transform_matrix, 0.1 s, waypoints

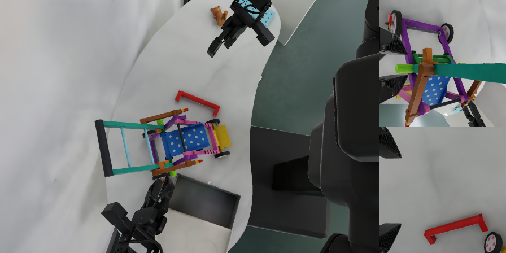R 337 -345 110, 32 30 -90, 50 75 43, 98. L 409 159 190, -5 -81 -59, -74 -36 57, 34. Camera 329 160 963, 5 -23 -97, -98 -21 0
right matrix: -0.801 0.504 0.324 0.337 0.593 0.747 0.302 -0.345 -0.090 0.434 -0.896 0.110; gripper: 0.098
left matrix: 0.673 -0.737 -0.052 0.409 -0.461 -0.364 -0.809 0.159 0.578 0.569 -0.586 0.190; gripper: 0.034

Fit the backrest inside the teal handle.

right matrix: -0.797 0.490 0.353 0.321 0.579 0.786 0.217 -0.392 -0.171 0.377 -0.910 0.103
left matrix: 0.668 -0.742 -0.044 0.410 -0.460 -0.366 -0.809 0.159 0.585 0.561 -0.586 0.190; gripper: 0.033
